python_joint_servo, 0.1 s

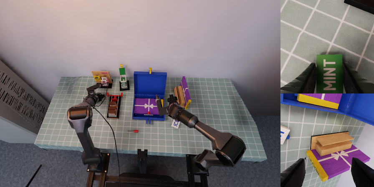R joints 43 81 -57 -36 54 -40, 295 -152 191, 55 -14 -82, 82 25 51, 57. L joints 9 115 -57 34 9 -50, 425 384 23, 47 20 -86, 40 -92 1, 32. Camera -126 20 1053, 50 3 -86, 2 -100 -2
right.servo_j([0.757, 1.418, -0.987, -0.634, 0.945, -0.706])
right.gripper.move(0.057)
left.servo_j([0.154, 1.999, -1.003, 0.595, 0.157, -0.864])
left.gripper.move(0.032)

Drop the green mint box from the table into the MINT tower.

right.gripper.move(0.058)
left.servo_j([0.151, 1.989, -1.003, 0.587, 0.171, -0.855])
left.gripper.move(0.027)
